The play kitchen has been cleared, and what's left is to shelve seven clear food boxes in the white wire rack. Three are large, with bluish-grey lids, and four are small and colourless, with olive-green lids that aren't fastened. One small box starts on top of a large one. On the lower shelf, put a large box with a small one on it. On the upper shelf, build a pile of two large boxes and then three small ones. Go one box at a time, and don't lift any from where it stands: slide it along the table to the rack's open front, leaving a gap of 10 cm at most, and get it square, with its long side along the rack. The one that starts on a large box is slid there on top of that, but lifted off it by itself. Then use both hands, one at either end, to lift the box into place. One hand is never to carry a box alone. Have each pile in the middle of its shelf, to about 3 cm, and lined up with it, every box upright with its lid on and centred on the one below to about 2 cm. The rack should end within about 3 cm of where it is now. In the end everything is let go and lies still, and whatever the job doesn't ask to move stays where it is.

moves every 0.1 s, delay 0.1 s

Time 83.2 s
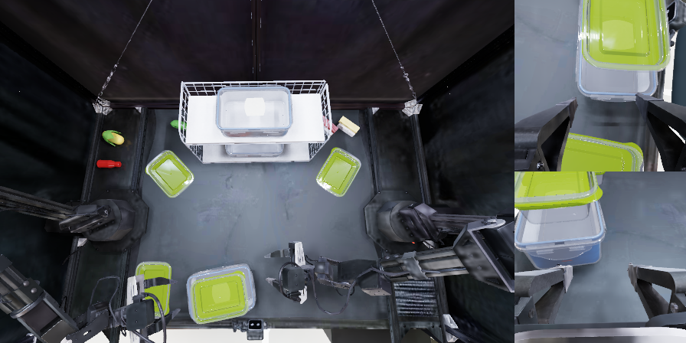C577 R510675213415553494507499400056 L448665198564576509524492403060

R487489472499490502500 L498518480504504504500
R491490483499495502500 L501506488501503501500
R494490489499497502500 L502499492
R495490491499499502500 L503495495
R495490492499499503500 L503495495
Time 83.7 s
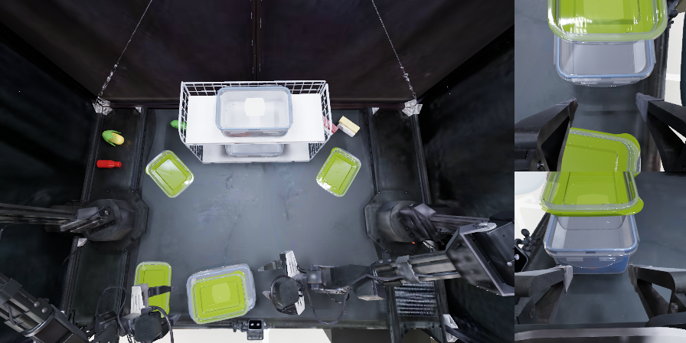C577 R507674206417554485517498401056 L446673193560579511520498402060

R495490492499499503500 L503495495
R496491493 L503495495
R496490492499499503500 L503495496
R496490492499499502500 L503495496
R496491492 L503495496
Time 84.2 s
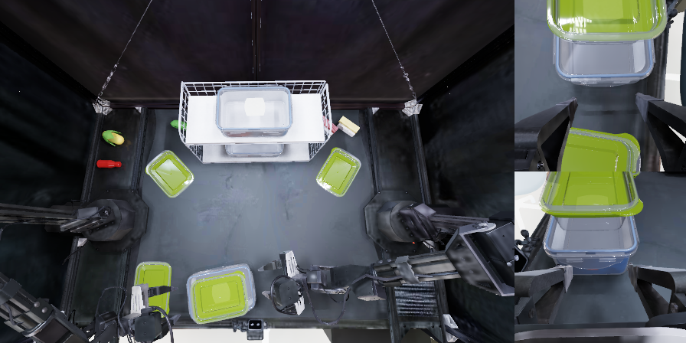C577 R506674206417553485517499401056 L446673193560579511520498402060

R496490492499499502500 L504494495
R496490492499498503500 L503495496
R496490492499498503500 L503495496
R496490493499499503500 L503496497
R496491494 L503495496
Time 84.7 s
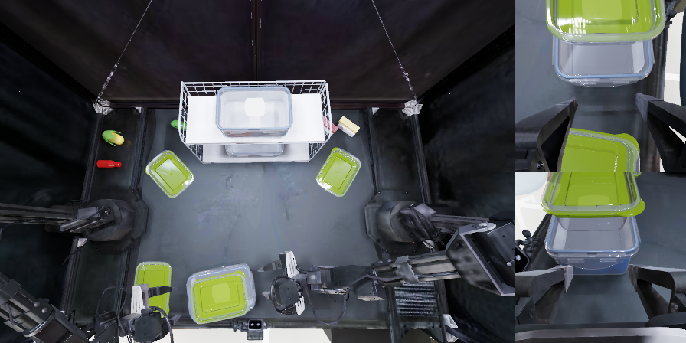C577 R506674205417553484518498402056 L446673192560579510520498402060

R496490494 L503495496
R497491494 L502496497
R497491494 L503495497
R497491493 L503495497
R497491493 L502496497
R496491493 L503495497
R496491493 L502496497
R497492493 L502496497
R497491493 L502496497
R497491493 L502496497
R497492492 L502496497
R496496493 L502502499500500500500
R496502493 L502509502
R493510491 L505520504501499500500
R490515490 L507528506501498501500
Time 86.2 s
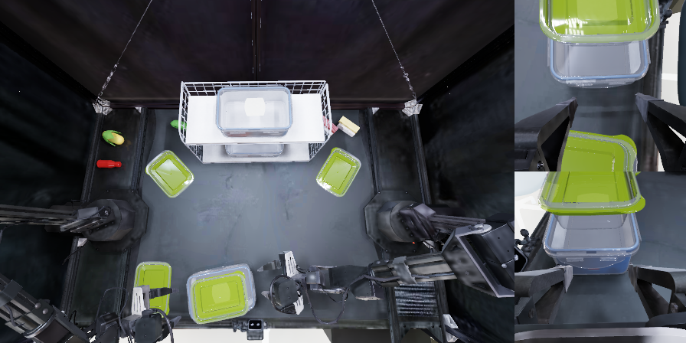C577 R506676205417553485517498401056 L447674191561579509518497402060

R486511490 L510524508502498501500
R481502490 L514517509502498501500
R480494493 L515508508
R480490495 L516503507
R482487498499501503500 L515499506500498499500
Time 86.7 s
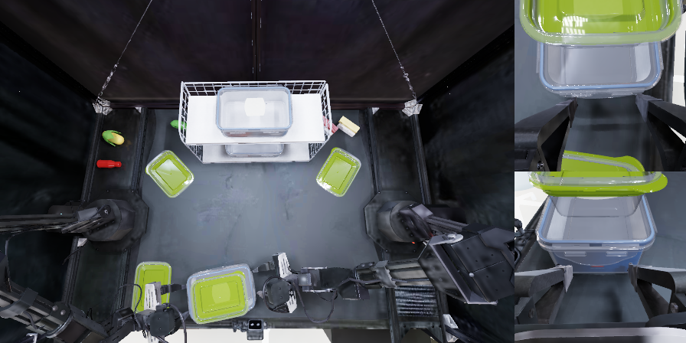C577 R502683203417553484518499402056 L451681192560579510519498402060

R484486499499501503500 L513498507
R487484499499501504500 L512499511500497498500
R486481503498502505500 L514498516501496498500
R489478510498503505500 L516497525502496496500
R492477518498504504500 L519496534502497493500
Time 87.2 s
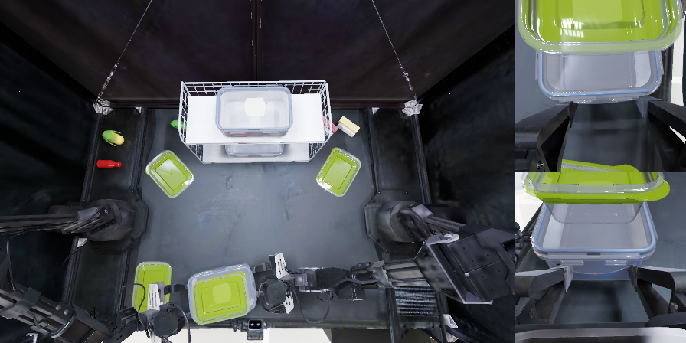C577 R500683203417554484519499402056 L453681192561579509519497402060

R497477531498505503500 L523496548503498490500
R502478539499505503500 L525496557503499489500
R505477548500505503500 L528496565504499488500
R506477552500505503500 L529496571504499487500
R506477556500505503500 L529495573503500488500
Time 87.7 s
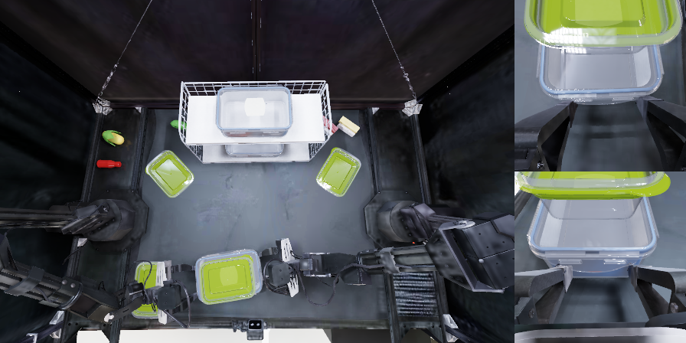C577 R506684216420559488514499401056 L458681207570571508515496401060

R506477556500505504500 L528494574503500489500
R505477555500504505500 L528492572503500490500
R504477553500503506500 L527491569503500491500
R502475549500503506500 L525492565503500493500
R500475546501502507500 L524491562503500494500
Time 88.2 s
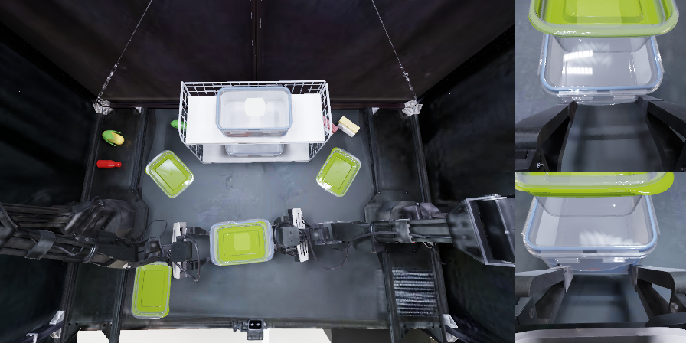C577 R516685239424564492509498400056 L468682233578563506510497401060

R499475543500502507500 L525489559502500494500
R498475542500502508500 L527488557502500494500
R498475542500502508500 L526489557502501495500
R499475541501501508500 L527489557501501496500
R497475540501500508500 L526488554501501496500
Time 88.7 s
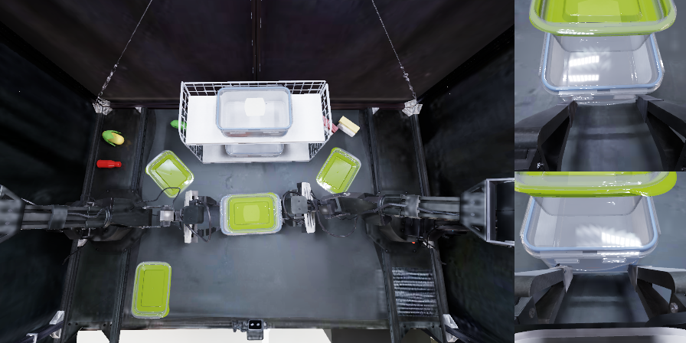C577 R523686260425567497503499400056 L475682255579561504506498400060

R495475537501500508500 L525488550501501496500
R490475526501499508500 L522487537501501496500
R486476517501499508500 L518488527500500496500
R482476507501498509500 L513489515500499496500
R480476503501499509500 L511489510499498495500
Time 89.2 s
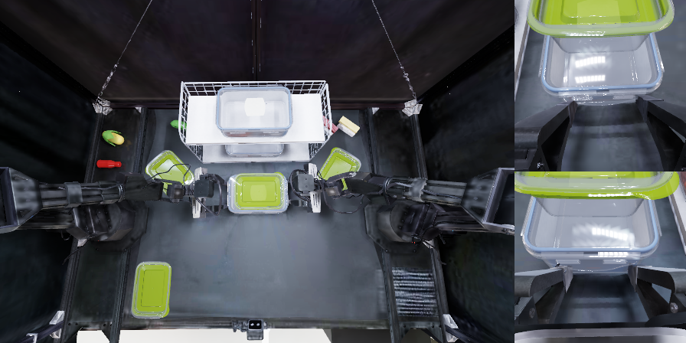C577 R528685274426567499501499400055 L480681270578562502503500400060

R479477500501499508500 L510489507499498495500
R480477500501498508500 L511488506499498495500
R480477499501498508500 L511488505499498495500
R480478499501498508500 L511488505499498495500
R480477499501498508500 L511488505499498495500
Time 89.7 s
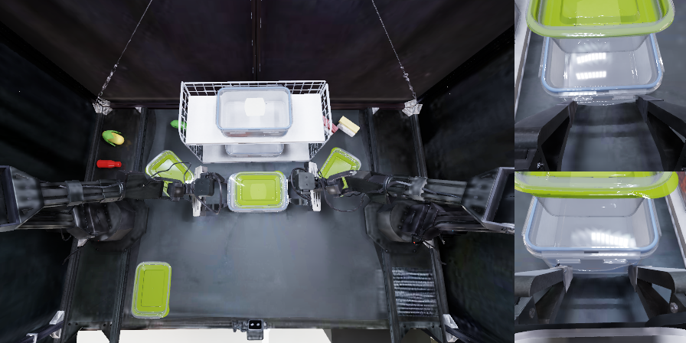C577 R528685274425567498501499400055 L480682271578562502503500400060

R479477499501499508500 L511488506499498495500
R480478499501499508500 L511488505499498495500
R479475500501499509500 L508492505498497496500
R479472500502499510500 L505496504497497498500
R487476499502499508500 L498498504497496499500
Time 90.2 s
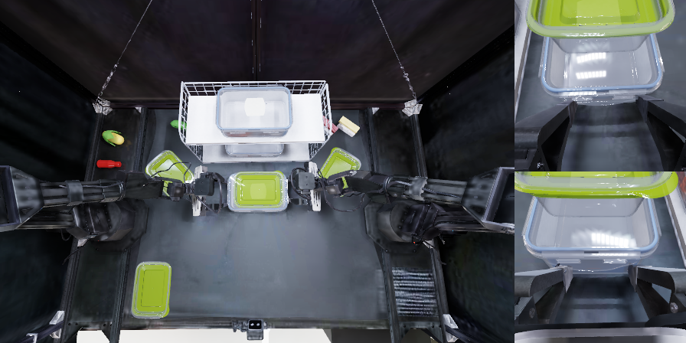C577 R528685274425566499501499400055 L479682271578562502503500400060

R495480499501500507500 L491498502498496499500
R504482491500500505500 L485493496498496498500
R514486485 L480489489498497497500
R521486481500504499500 L481473490498492490500
R524485479500507497500 L485459492499487484500
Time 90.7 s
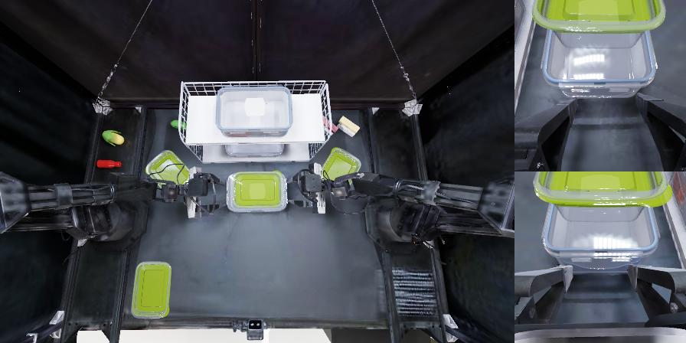C577 R531680272423564500500499400055 L475679270580560505507499400060

R524483477501510495500 L487447498496481478500
R524484476501513494500 L489443502494477475500
R520484480504518495500 L491456501491475479500
R516483485507521496500 L493471498490477484500
R509488491507513498500 L492487497491482491500
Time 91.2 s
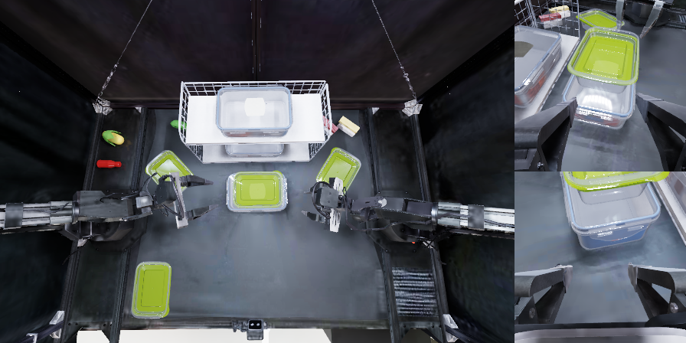C577 R542674263431570517476500403055 L472657268591534525530490405060

R493481490509515505500 L500503491494481497500
R481474490510523511500 L508513486497479501500
R466468482515524519500 L520520476503478503500
R459468480517524523500 L524524475507477504500
R456476484519522527500 L525523481512475502500
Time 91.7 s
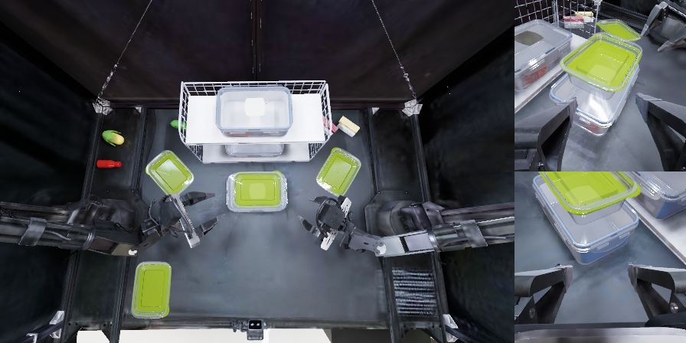C577 R539669258435562544448506415055 L476658260584532544551484415060

R456485486519521528500 L527521485514475499500
R461495492518517526500 L525516493514477496500
R466501496517514523500 L522513499513478494500
R476502499513510517500 L515508504510483494500
R484502501509507512500 L509504507507488495500
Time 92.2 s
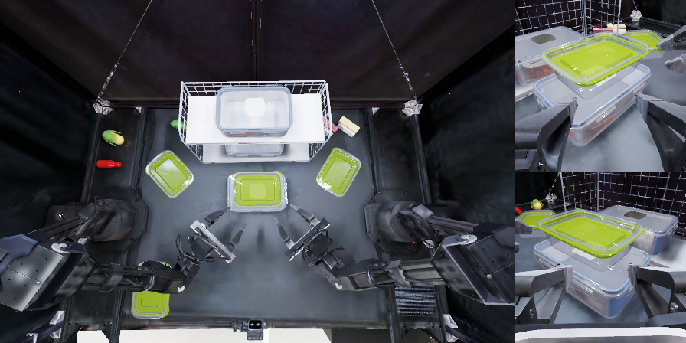C577 R522667255439519577421500438055 L489667253563518576578496437060

R491497500505504507500 L503501507503493497500
R495495500502502504500 L500499506501496499500
R497493500501501503500 L499498506
R497494500 L498498506
R497494499 L498498506
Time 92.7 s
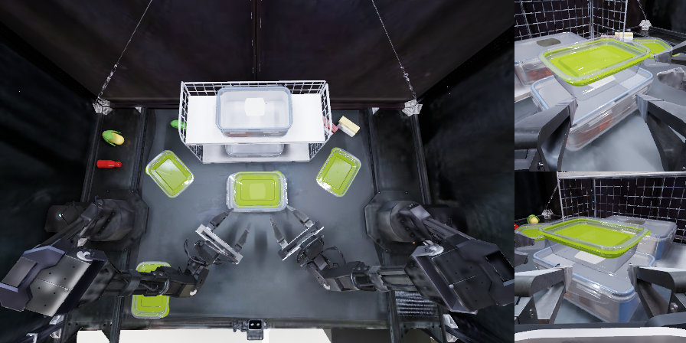C577 R520669255441510580419498441055 L491668253558513580581496442060

R497493499 L498498506
R497493498 L498498506
R498493499 L498499506
R497493499 L497498507
R498493499 L497498507
R497493499 L497498507
R497493499 L498498506
R498493499 L497498507
R498493499 L497498506
R498493499 L497498506
R498493499 L498498506
R498493499 L498498506
R498493499 L497498507
R498493498 L497498507
R498493499 L498498506
R498495499 L497498506
R498495499 L497499507
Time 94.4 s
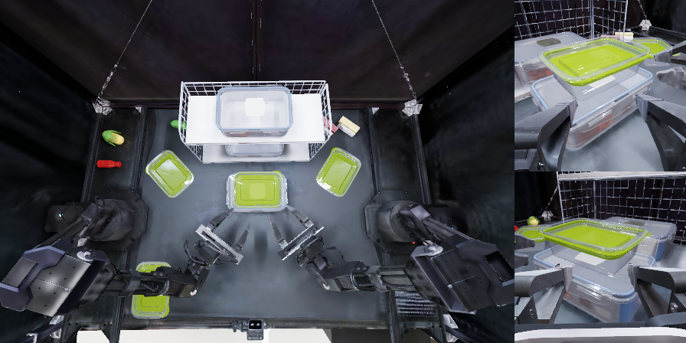C577 R519668255441510580419498441055 L491668253558513580581496442060

R498495499 L497498507
R498495499 L497498507
R498495499 L498498506
R498498503 L496500510
R499501506501500500500 L496501512
R499505514501500498500 L495501520
R498507520 L493504527
R498507524 L494503530
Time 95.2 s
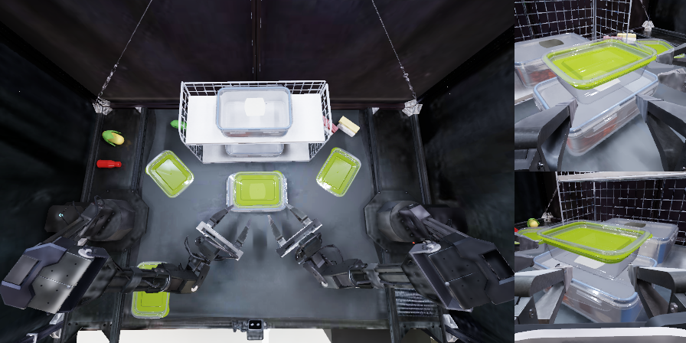C577 R518669258441509580419497441055 L491669256557512581582496443060

R498507524 L495500529
R497505519 L499499523
R495503514 L501499519
R492501508 L505499511
R490500503 L507499506
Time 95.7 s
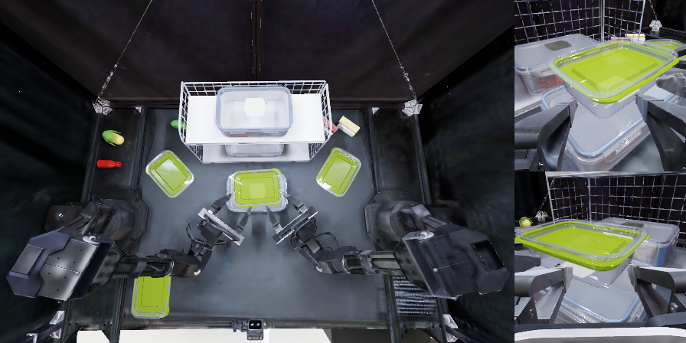C577 R516671266442509581419498442055 L492670265557512581582497443060

R489496498500498501500 L508498501500501500500
R490494495501497501500 L508496498501502499500
R490487494500497502500 L508488497
R490478492500496503500 L508480496500503498500
R491471493500496503500 L506473497500503498500
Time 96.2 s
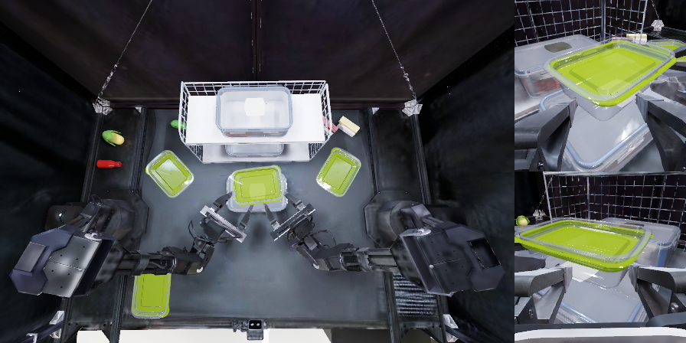C577 R515670268442510581418499442056 L493670267556513582583498444060

R493467494500496503500 L505469498500503497500
R493472493500496502500 L505473497500503498500
R493477492500495502500 L504479497500504498500
R493484491501495502500 L504486495500504498500
R493488491501495502500 L505490495500504498500
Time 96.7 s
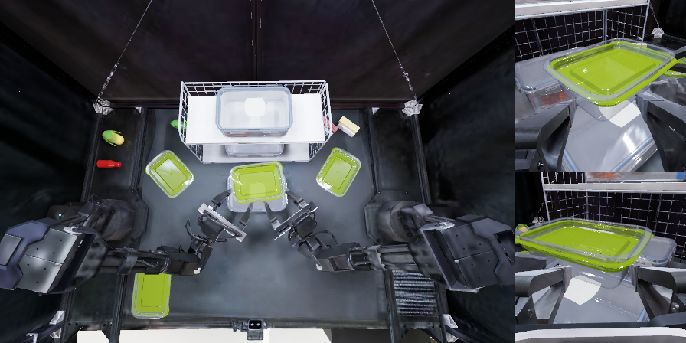C577 R514663269443510582418498443057 L493662268556512582583497444060

R493491490501495502500 L505493495500504499500
R493491490501495502500 L505492495500504499500
R493491490501495502500 L505492495500503499500
R493491490501495501500 L504493495501503499500
R492491490501495501500 L505493495501503499500
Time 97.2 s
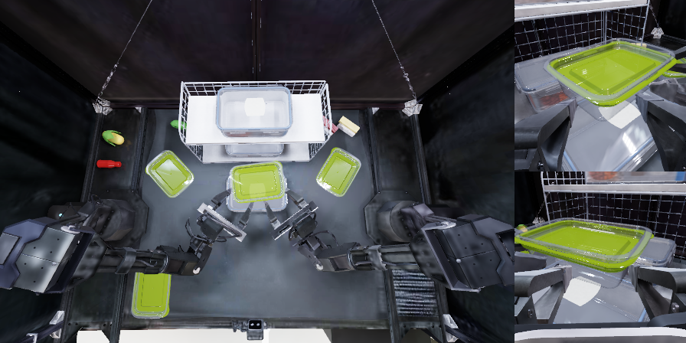C577 R515662269443510582418498443057 L493661268556513582583497444060

R492491490501495502500 L505493495500503499500
R493490491501496502500 L505493494500504498500
R492490490501495502500 L505493495500503498500
R490489493501496502500 L504492499500505498500
R488486496501497503500 L503490502500507498500
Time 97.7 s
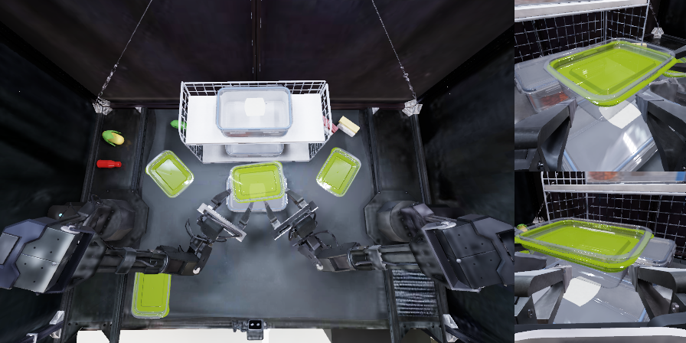C577 R515662269443510582418499443057 L493661268556513582583498444060

R485484507500500503500 L501488514500510498500
R482481517500502503500 L499487524500511498500
R482483527501502503500 L500488532501511499500
R482485532501500503500 L501490536501509499500
R484487535501497503500 L503493538501507499500
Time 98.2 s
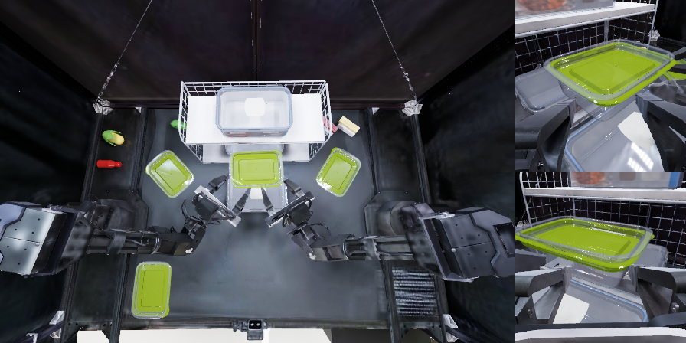C577 R513661280449510586414499449057 L491659280563512577578497437060

R486488537501495502500 L504494539501506499500
R487494535502494501500 L506499536501506500500
R487500532502494501500 L508504532501506500500
R486503526502494501500 L509507525501506500500
R485507521502494500500 L511510521501506500500
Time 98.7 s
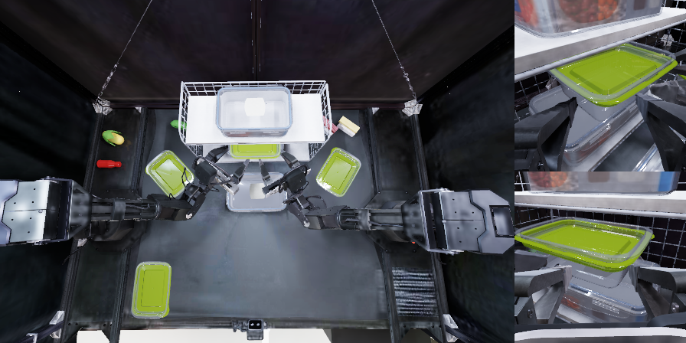C577 R512661300451509586413498451057 L490660302564512576577497436060

R485507514501494501500 L511510514501505499500
R484506509501495502500 L512509509501505499500
R485505501501495502500 L511508501501504499500
R486504496502495502500 L510507497501504498500
R487501493502496502500 L509503494501504498500
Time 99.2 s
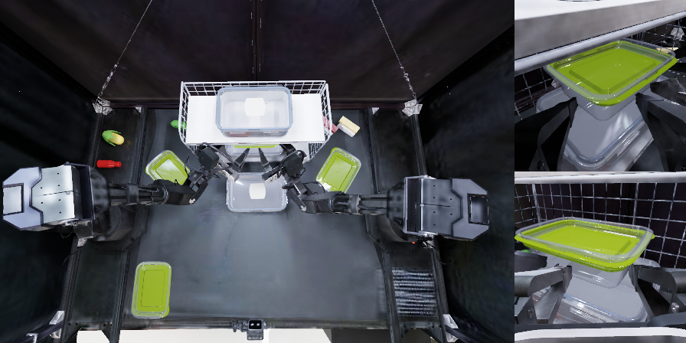C577 R512667310450510586413499450057 L490666311564513576577497436060

R488498493502496502500 L509500493501504498500
R489497492501496501500 L509499492501504499500
R488495491501496501500 L509498491500504499500
R489495491500496501500 L508497491500503499500
R489495491500496501500 L508497491500503499500
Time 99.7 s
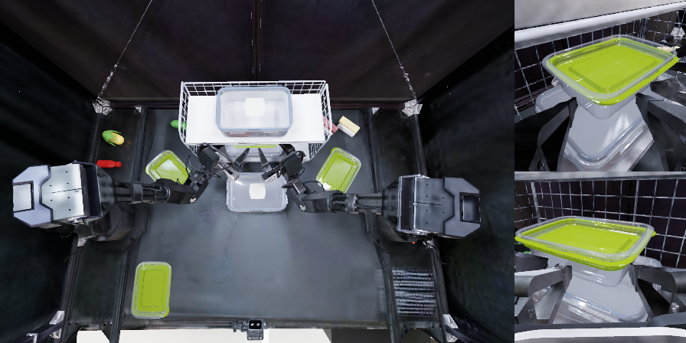C577 R511668310450509586414499450057 L490668311564512576576497436060

R489495491501496501500 L509496491501503499500
R489494491501497501500 L508496491500503499500
R489493492501497501500 L508496491500503499500
R489494491501496501500 L508496491500503499500
R489495491501496501500 L508496491500503498500
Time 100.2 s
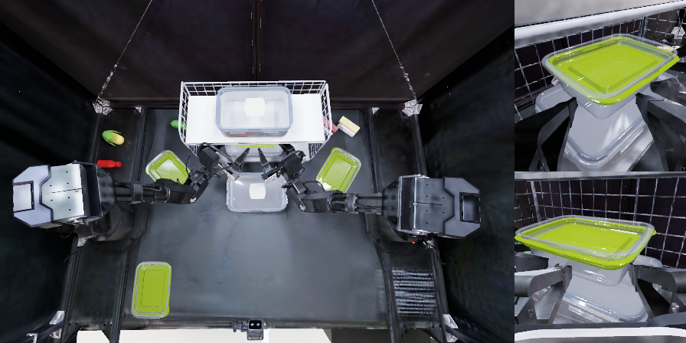C577 R511668310450509586414499450057 L490668312564513576577497436060

R489494492501497502500 L509496490501504499500
R491496492501497501500 L508496490501503499500
R493498492500497500500 L508496490501503499500
R497498491 L503496489
R501497490500498500500 L498496489500501499500
R505495484 L494496482
R508492479500499501500 L491494479
R509489469 L489492472
R508490461 L489494464
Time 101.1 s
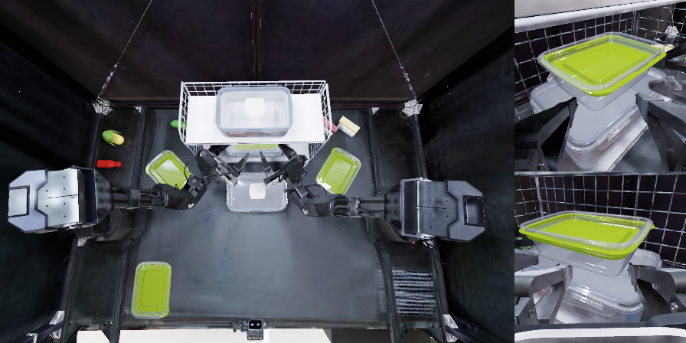C577 R513669306449511586414499449056 L489667306565513575576497435060

R506490451 L492494453
R505491446 L493493448
R506488448501498497500 L493492453499503500500
R507486452501497492500 L492491462497506501500
R511481465502493484500 L488489480493512502500
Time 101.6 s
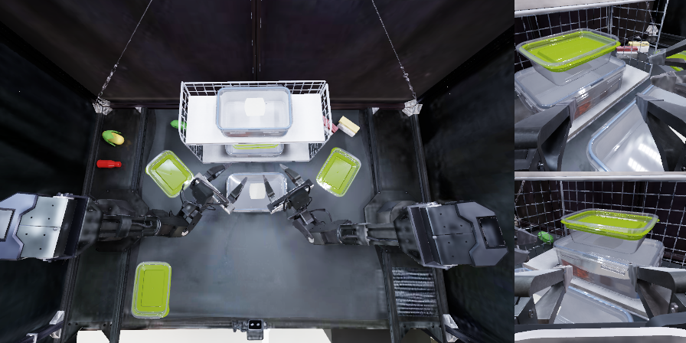C577 R515667288449511585414500448056 L489666287567512573574496433060

R515478476503489477500 L486487491490518502500
R519480487504486471500 L483488494490523505500
R522483493505485469500 L481491491492525507500
R526490496505484469500 L480496484496526511500
R527495498506483470500 L479500479500526514500
